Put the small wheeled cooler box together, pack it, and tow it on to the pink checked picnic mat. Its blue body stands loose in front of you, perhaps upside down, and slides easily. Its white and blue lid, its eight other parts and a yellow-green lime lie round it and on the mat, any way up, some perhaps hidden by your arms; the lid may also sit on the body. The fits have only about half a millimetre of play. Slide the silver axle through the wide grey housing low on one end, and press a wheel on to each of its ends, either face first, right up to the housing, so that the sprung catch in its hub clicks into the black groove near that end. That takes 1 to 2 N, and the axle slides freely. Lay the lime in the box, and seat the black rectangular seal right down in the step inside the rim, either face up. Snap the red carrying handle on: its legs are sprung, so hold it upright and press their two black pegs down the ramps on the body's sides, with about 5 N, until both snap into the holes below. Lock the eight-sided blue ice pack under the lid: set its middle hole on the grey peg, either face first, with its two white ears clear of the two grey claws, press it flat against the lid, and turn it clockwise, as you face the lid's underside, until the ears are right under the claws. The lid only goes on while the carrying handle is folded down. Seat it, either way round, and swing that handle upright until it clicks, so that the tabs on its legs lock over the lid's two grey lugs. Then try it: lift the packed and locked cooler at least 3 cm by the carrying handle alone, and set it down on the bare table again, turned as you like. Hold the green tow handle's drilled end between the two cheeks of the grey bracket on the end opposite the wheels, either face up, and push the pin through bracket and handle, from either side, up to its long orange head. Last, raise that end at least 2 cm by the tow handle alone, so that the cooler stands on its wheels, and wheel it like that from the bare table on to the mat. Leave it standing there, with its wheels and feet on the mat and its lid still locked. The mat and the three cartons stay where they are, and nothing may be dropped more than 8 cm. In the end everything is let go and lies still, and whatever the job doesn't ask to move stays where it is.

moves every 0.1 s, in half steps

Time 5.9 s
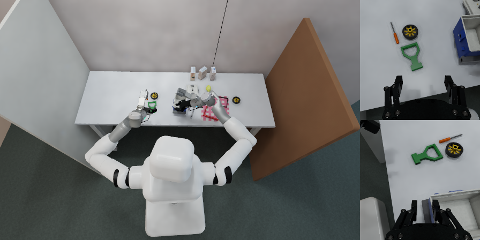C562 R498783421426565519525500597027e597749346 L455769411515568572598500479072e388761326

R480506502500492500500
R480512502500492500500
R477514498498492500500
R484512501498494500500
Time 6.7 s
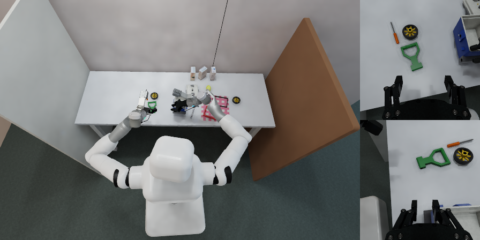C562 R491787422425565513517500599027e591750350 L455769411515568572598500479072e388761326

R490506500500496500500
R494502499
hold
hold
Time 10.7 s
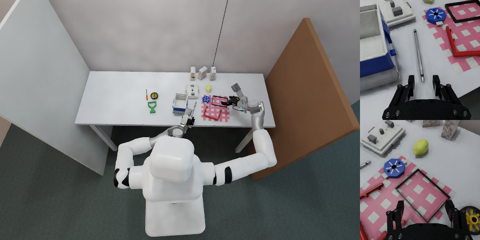C562 R589792443456564563582500557072e616743321 L525803413536550578591500458032e425777340

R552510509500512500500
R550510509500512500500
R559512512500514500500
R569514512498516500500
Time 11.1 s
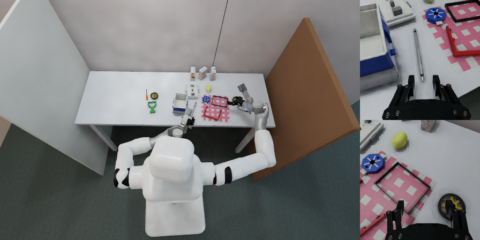C562 R603795446464565567588500548072e616744322 L525803413536551578591500458032e425777340

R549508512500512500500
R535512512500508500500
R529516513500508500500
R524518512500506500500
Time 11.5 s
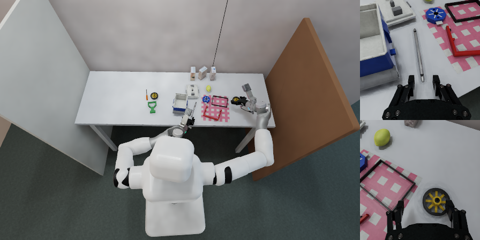C562 R609798448468565569590500543072e615745324 L525803413536551578591500458032e425777340

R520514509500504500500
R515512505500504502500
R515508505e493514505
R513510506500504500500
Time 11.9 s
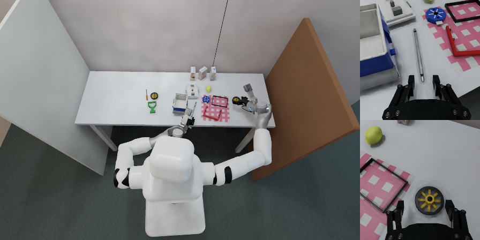C562 R613800450469565570592500540072e613747326 L525803413536551578591500458032e425777340

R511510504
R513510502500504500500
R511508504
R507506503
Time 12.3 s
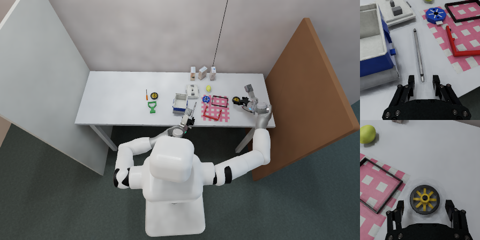C562 R615802450471564571592500538072e612748327 L525803413536551578591500458032e425777340

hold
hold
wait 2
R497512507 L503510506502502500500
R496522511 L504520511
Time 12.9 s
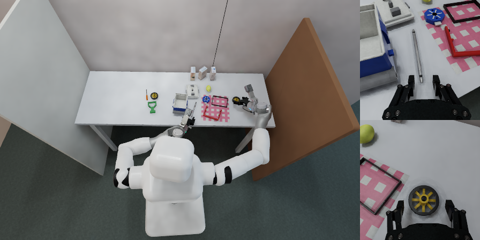C562 R615803451471564571592500538072e611749328 L525804413537550578590500457032e425777340

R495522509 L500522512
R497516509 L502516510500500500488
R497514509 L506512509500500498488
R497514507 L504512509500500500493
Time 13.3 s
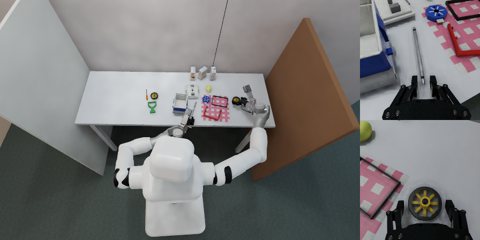C562 R615807453471564571592500538072e609750330 L526808415538550578590500457021e426777340

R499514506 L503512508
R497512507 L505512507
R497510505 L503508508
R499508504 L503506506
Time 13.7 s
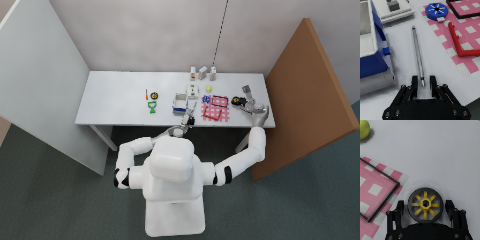C562 R614809454471564571592500538072e608751332 L527810416538549578590500457021e427777340

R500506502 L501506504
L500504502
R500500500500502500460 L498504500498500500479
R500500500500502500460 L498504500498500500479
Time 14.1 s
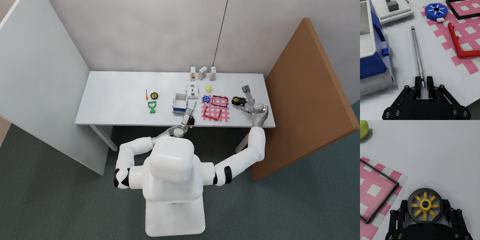C562 R614810454471564571593500538060e607751333 L527810417538549578590500456009e427777340

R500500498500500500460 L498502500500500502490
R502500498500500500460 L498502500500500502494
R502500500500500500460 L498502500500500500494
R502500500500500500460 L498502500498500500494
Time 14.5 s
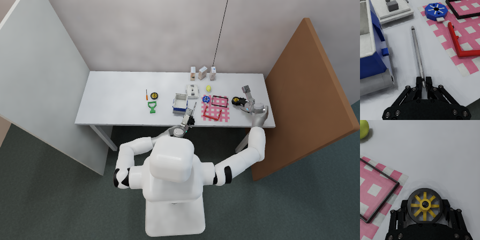C562 R614810454471564571593500538059e607751332 L527810417538550578590500456007e427777340

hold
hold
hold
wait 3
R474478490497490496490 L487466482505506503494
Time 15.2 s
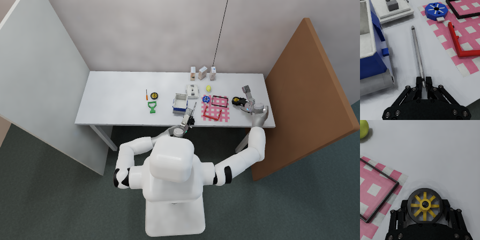C562 R614809454471565570592500539059e608751332 L526810416538550578590500456007e426776340

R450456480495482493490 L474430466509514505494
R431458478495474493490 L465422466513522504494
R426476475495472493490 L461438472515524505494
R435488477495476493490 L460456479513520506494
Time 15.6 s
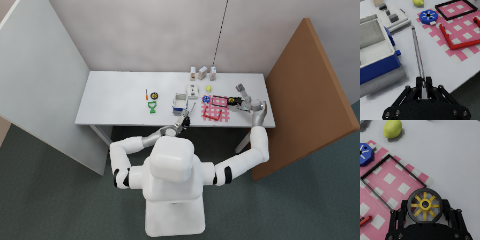C562 R603804449464569563586497552059e611748329 L520799410546547575583507445007e414772340

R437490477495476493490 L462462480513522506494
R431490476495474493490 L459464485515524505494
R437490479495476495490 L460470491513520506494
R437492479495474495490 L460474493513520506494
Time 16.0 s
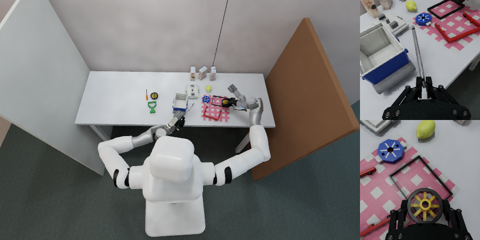C562 R589802444457574552574496567059e611746329 L511794406557544570572516432007e399763336

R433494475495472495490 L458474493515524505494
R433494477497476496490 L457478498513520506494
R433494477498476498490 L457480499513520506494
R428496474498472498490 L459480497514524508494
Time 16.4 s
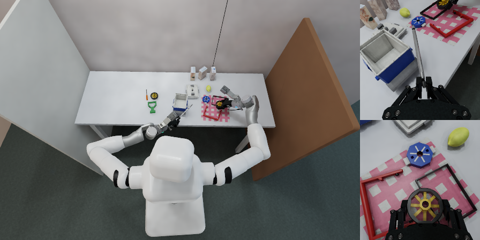C562 R577802439451577541561496579059e611745331 L503791404566541563559524423007e389755332

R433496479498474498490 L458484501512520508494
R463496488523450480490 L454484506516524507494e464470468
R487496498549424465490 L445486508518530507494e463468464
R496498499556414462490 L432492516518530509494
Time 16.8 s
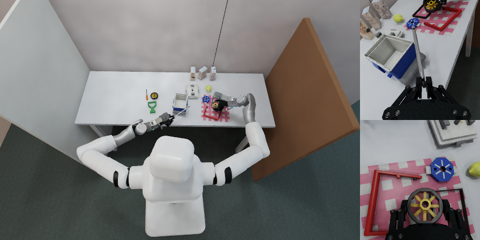C562 R571801437448577537519469593059e610744333 L493789405576539553541535416008e381748326

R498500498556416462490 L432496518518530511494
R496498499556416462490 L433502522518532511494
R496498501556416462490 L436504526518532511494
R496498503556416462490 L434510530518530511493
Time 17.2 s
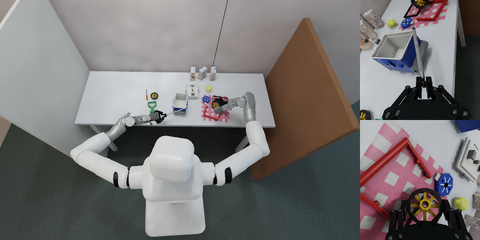C562 R571802437449578537452439563059e609743334 L480790408584539538517547414008e379744323

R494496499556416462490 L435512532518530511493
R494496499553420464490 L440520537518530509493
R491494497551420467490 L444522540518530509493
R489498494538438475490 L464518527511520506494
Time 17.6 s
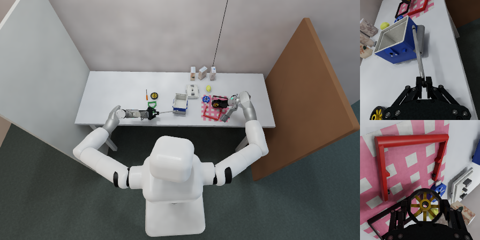C562 R572801438450577539421440516059e609744335 L468793414588540526498557418008e381744327

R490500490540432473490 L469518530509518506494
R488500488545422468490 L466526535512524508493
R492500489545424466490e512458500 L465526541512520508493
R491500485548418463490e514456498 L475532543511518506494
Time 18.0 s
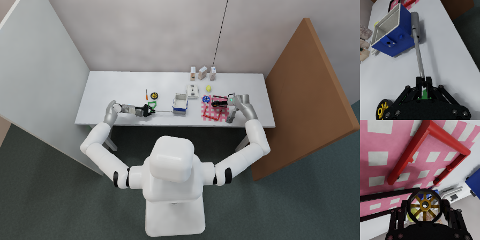C562 R571801439448576539415462463059e610740335 L459799422589543515483563424008e389747337

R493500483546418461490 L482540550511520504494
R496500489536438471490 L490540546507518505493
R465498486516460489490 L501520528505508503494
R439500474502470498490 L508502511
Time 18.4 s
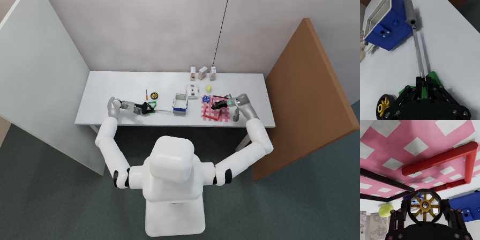C562 R570802436447577535432486428059e611736335 L457805428589545509475565428008e403750347

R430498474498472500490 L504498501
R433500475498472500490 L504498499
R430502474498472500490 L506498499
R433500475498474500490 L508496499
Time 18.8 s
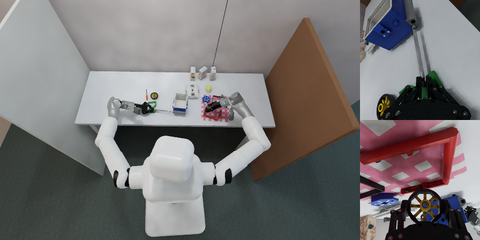C562 R555802430441578522448485416059e608735339 L457805428589545510475565428008e403750347

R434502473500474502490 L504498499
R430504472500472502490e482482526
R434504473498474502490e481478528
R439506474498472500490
